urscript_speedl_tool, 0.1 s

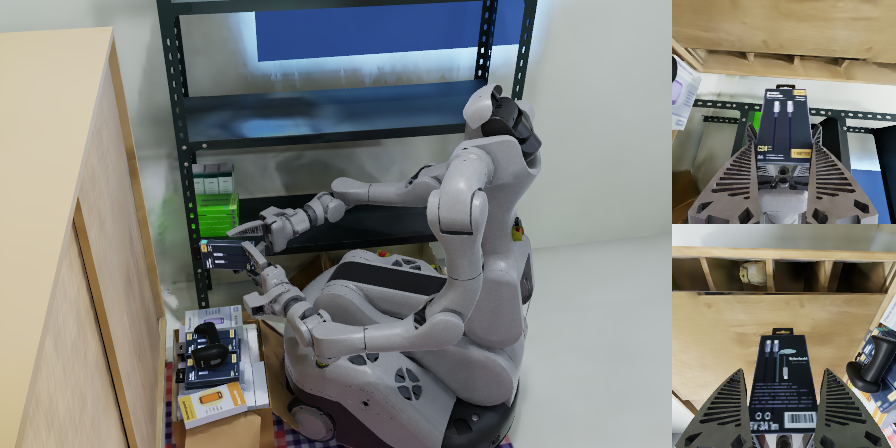R -283 1172 1572, -77 5 -63, 4 100 3, 119. L -239 1171 1543, -54 0 84, -6 -100 -4, 86. Camera 1710, 0 56 83, 100 0 0

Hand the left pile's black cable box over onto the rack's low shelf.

speedl(in_tool([0.002, 0.003, 0.020, 0.00, 0.00, 0.00]), a=5) # right
rq_move(3) # right
speedl(in_tool([0.000, 0.000, 0.000, 0.00, 0.00, 0.00]), a=5) # left
rq_move(123) # left
